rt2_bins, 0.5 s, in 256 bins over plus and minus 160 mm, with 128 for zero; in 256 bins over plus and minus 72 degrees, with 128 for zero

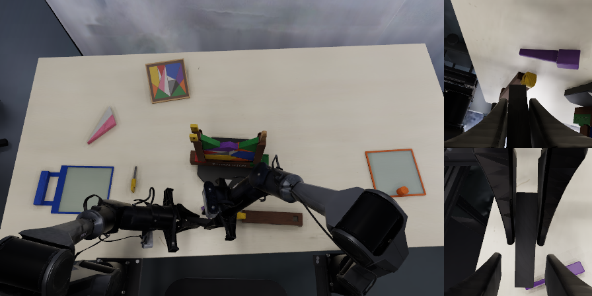R 136 47 83, -28 62 -73, 96 14 -25, 34. L 131 85 80, -3 -79 -61, 96 14 -24, 15. Camera 7 6 907, 37 0 -93, -3 -100 -1

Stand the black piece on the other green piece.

0 125 134 121 128 128 128 255 128 128 128 128 128 128 255
